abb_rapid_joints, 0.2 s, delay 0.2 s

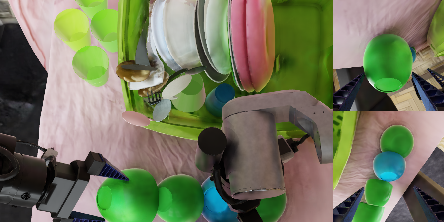R joints -92 -57 82 -129 -93 77 67, 209 -105 151, -11 -7 -99, -89 -44 13, 102. L joints -7 62 -25 -114 106 65 29, 199 114 94, -14 -76 -63, 74 -50 44, 103. Camera 179 6 974, 22 0 -98, -1 -100 0
T_ROB_R: MoveAbsJ [-92.2,-56.9,82.5,-129.5,-93.1,76.6,66.8], vmax, fine, tool0;
T_ROB_R: g_MoveTo 102.5;
T_ROB_L: MoveAbsJ [-7.0,62.4,-24.6,-113.6,106.3,64.6,28.8], vmax, fine, tool0;
T_ROB_L: g_MoveTo 102.8;

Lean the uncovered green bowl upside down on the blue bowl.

T_ROB_R: g_MoveTo 103.4;
T_ROB_L: MoveAbsJ [-6.0,64.3,-22.6,-114.2,108.5,65.4,29.4], vmax, fine, tool0;
T_ROB_L: g_MoveTo 103.4;
